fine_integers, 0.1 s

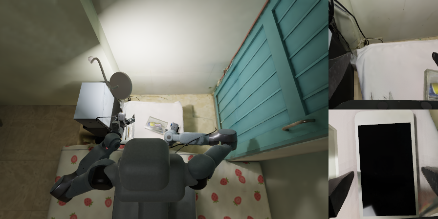R 331 -145 16, 32 -12 -94, -34 -94 1, 89. L 425 202 234, 81 -13 -56, -15 -99 2, 101. Camera -13 -50 1416, 37 -1 -93, -1 -100 1
33137,-14486,1591,29837,-5198,5327,8930,42467,20232,23358,27016,-1877,14225,10140

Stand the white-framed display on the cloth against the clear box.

33115,-14496,1586,29821,-5223,5315,8934,42467,20232,23358,27016,-1877,14225,10140
